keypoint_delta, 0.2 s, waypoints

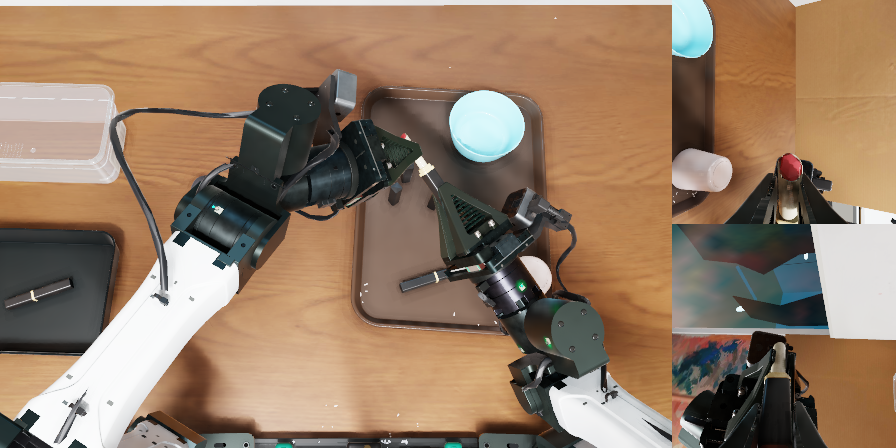R 121 623 254, -58 -29 76, -28 95 15, 14. L 82 603 297, 84 38 39, 42 -91 -3, 9. Camera 908, 0 94 34, 100 0 0

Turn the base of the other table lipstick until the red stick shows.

R500499500494513501510487503 L500501500509483500491521500
